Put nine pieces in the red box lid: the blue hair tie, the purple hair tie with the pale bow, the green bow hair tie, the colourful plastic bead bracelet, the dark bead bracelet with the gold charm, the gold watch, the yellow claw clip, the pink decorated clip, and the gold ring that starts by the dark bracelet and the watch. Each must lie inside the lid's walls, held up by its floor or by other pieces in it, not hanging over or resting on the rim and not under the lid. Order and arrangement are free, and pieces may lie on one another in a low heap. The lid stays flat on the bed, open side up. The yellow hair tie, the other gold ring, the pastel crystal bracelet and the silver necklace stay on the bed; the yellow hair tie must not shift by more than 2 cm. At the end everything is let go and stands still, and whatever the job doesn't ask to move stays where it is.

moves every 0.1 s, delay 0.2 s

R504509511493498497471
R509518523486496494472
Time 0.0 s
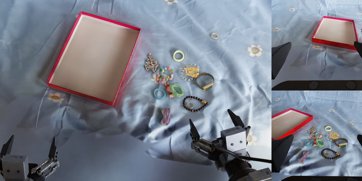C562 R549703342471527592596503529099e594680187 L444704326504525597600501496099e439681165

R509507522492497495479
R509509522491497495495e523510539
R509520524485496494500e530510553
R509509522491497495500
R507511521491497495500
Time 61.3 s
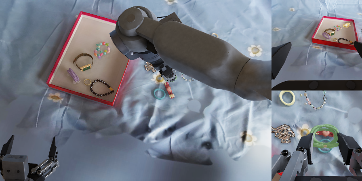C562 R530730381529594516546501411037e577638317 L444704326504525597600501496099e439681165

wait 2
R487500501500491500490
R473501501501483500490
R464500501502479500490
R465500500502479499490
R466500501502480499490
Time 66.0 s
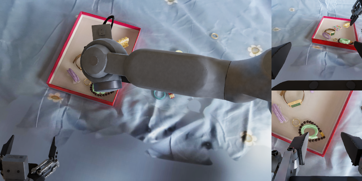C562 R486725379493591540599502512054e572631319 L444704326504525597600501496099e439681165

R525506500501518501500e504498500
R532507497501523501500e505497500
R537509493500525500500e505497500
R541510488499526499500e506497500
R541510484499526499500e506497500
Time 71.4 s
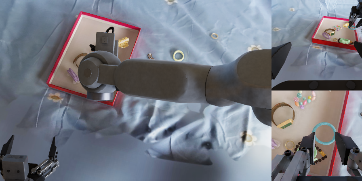C562 R483734389495585552600504502032e564634319 L444704326504525597600501496099e439681165

R482518510504481498490e496513497
R487528504501488500490
R492530504501494500490
R497522503
R499513501
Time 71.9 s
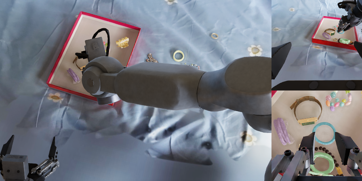C562 R474742392482583553596503529032e561637318 L444704326504525597600501496099e439681165

R500503503501500499518
R500501501500500499518e501506498
R500500501500500500516e503506498
R500500500500500501505
hold
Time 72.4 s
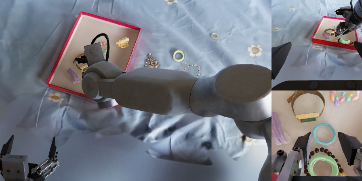C562 R474747393482583553595501530046e558641317 L444704326504525597600501496099e439681165

hold
hold
R501481495
R503463489
R508459490500500501483
R512466489500499501483
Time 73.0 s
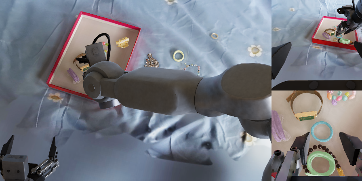C562 R475743392483583553595501530049e561640317 L444704326504525597600501496099e439681165

R519475491500499500488
R519479492
R511488495e517498498
R502496497e507503498
R498500497
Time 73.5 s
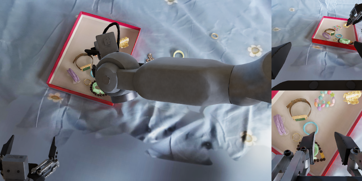C562 R484729388482583553595501530033e574631319 L444704326504525597600501496099e439681165

hold
hold
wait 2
R511501500e508495500
R539502496499498497500e527480498
R575503488496498495500e549462493
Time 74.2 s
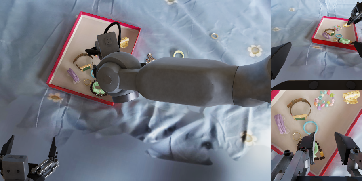C562 R484729387481583553595502531033e580628318 L444704326504525597600501496099e439681165

R598505474493499495500e563452485
R600507459490500497500e564452477
R583508451489502499500e554461474
R552505462492502500500e534476480
R519502481496500500500e513490491
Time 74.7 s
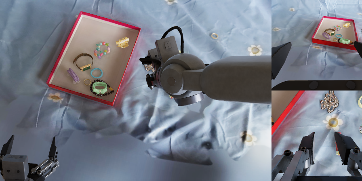C562 R528731374486590542595501530033e601613313 L444704326504525597600501496099e439681165

R503500495
hold
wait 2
R498511507500499501500
R498522514
R501530517500499501500
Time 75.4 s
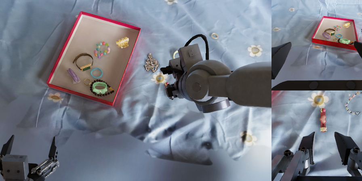C562 R532733370485591538595503531033e607610310 L444704326504525597600501496099e439681165

R500530517500499502500
R501527515
R500524513500500500500
R500516509
R502510506
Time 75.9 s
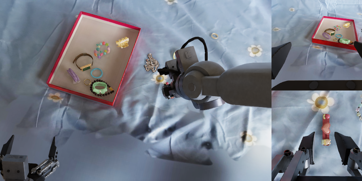C562 R530745376482591537594505533033e602616312 L444704326504525597600501496099e439681165

R502505504
R501503503
R501502502500500500467
R501502501500500500467
R501501501500500500479
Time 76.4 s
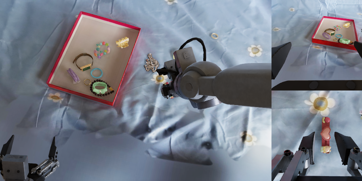C562 R530749378482591537594505533027e600619313 L444704326504525597600501496099e439681165

R501501500500500500490
R501501500500500500490
R501501500500500500490
R501488500
R501474500
R494464504
R487463505
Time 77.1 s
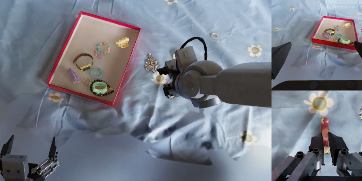C562 R531747378482591537594505533011e600618313 L444704326504525597600501496099e439681165

R480467508
R477470511
R483482508
R495492506
R501499501
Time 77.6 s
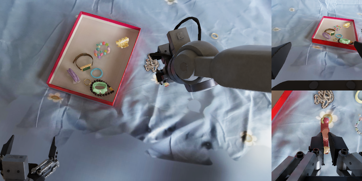C562 R523731382482591537594505534011e600611314 L444704326504525597600501496099e439681165

hold
hold
R486500506502499500490
R473501513504497501490
R464501515504496501490
R466501517504497501490
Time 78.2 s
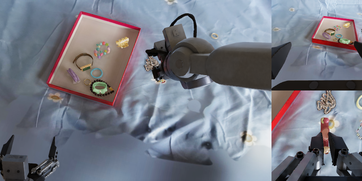C562 R520732383481591538594505535011e597611315 L444704326504525597600501496099e439681165

R465500517505497501490
R466501517505497501490
R466502516504497501490
R466503517504497502490
R467503517505497502490
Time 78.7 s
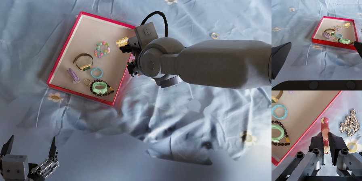C562 R501733391477587544591503541011e583616319 L444704326504525597600501496098e439681165

R473511515505498501490
R479517511504498501490
R486518508
R491515507502499500490
R493509506e496516498
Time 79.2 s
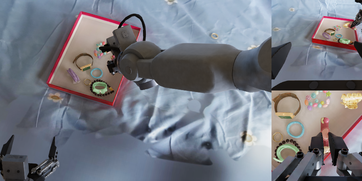C562 R489738396473584548589502545011e572622321 L444704326504525597600501496098e439681165

R496509503e500516498
R497508502
R497507502
R496506501
R497506501
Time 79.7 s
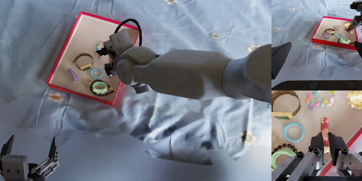C562 R487744398473583549589501546011e569629320 L444704326504525597600501496098e439681165

R498506501
R497506501e501513497
R498504501e502512497
R499502500500500501518
R500499502501500500518
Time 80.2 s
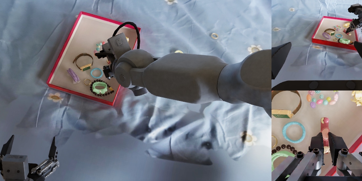C562 R485747398473583549588501547011e568633319 L444704326504525597600501496098e439681165

R499499501500500500515
R499499501500500500505
hold
hold
hold
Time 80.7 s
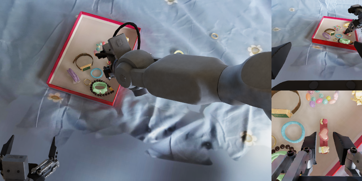C562 R485747398473583549588501547028e571632319 L444704326504525597600501496098e439681165

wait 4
R503483495
R505466489
R511455483501500501500
R514455476
R521460471501499502500
R523461469
R528466466501498501500
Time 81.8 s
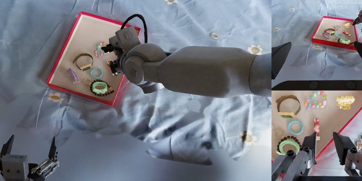C562 R494727391473582551589501545028e585621318 L444704326504525597600501496098e439681165

R529467466
R527473470501499500500
R522477475
R518480477501499501500
R519481479
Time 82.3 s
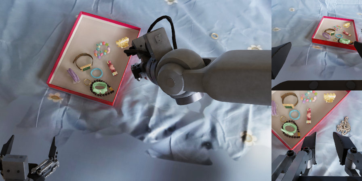C562 R508712378472580553589501546028e605611311 L444704326504525597600501496098e439681165

R511490486
R503497494
R501502497
R501502498
R501501498
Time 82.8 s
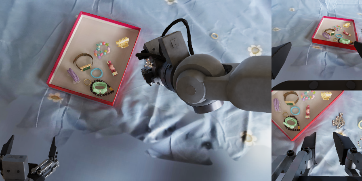C562 R513707374470579553589502546028e612607307 L444704326504525597600501496098e439681165

R501501498
R501501499
hold
hold
hold
hold
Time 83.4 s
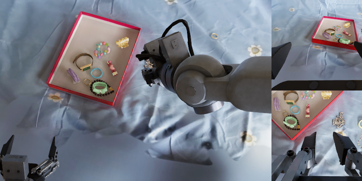C562 R513707373471580553588502547028e612607307 L444704326504525597600501496098e439681165

hold
hold
hold
hold
hold
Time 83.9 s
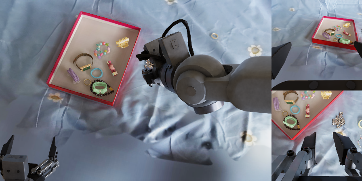C562 R513707373471580553588502547028e612607307 L444704326504525597600501496098e439681165

hold
hold
hold
hold
hold
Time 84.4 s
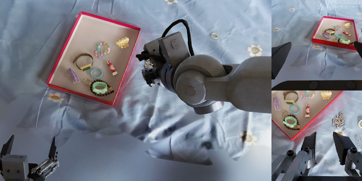C562 R513707373471580553588502547028e612607307 L444704326504525597600501496098e439681165

done
